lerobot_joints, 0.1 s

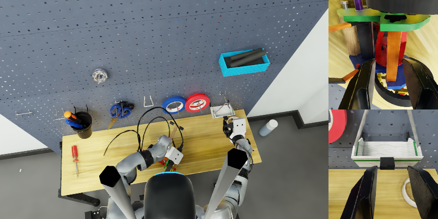R joints -33 -30 -19 31 12 19 29, 397 -295 171, 92 11 -38, 12 -99 0, 35. L joints -70 15 -73 29 26 27 -75, 283 9 90, 4 6 -100, -84 55 0, 31. Camera 6 17 1128, 43 -3 -90, -4 -100 1
{"right_j1.pos": -32.7, "right_j2.pos": -30.0, "right_j3.pos": -19.4, "right_j4.pos": 31.1, "right_j5.pos": 11.8, "right_j6.pos": 18.6, "right_j7.pos": 28.6, "right_grip.pos": 42, "left_j1.pos": -70.4, "left_j2.pos": 15.0, "left_j3.pos": -73.5, "left_j4.pos": 28.7, "left_j5.pos": 26.2, "left_j6.pos": 26.8, "left_j7.pos": -75.4, "left_grip.pos": 37}

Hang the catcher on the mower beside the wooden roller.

{"right_j1.pos": -35.9, "right_j2.pos": -29.4, "right_j3.pos": -18.4, "right_j4.pos": 37.3, "right_j5.pos": 10.8, "right_j6.pos": 14.9, "right_j7.pos": 28.8, "right_grip.pos": 42, "left_j1.pos": -69.3, "left_j2.pos": 14.3, "left_j3.pos": -73.9, "left_j4.pos": 31.2, "left_j5.pos": 26.0, "left_j6.pos": 25.0, "left_j7.pos": -73.7, "left_grip.pos": 36}
